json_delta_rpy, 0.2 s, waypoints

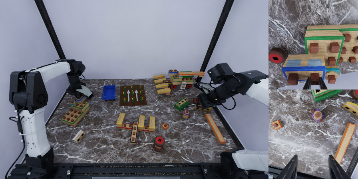R 241 -329 201, 39 12 -91, 28 -96 0, 43. L 397 373 114, 6 15 -99, -94 35 0, 13. Camera -179 3 660, 76 1 -65, 0 -100 -1

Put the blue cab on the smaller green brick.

{"right": {"position": {"x": -0.9, "y": -0.3, "z": -1.0}, "rotation": {"roll": -0.3, "pitch": -0.1, "yaw": 0.4}, "grip": 0.46}, "left": {"position": {"x": 0.0, "y": 0.2, "z": 5.5}, "rotation": {"roll": 0.5, "pitch": 0.3, "yaw": 0.0}, "grip": 0.00}}
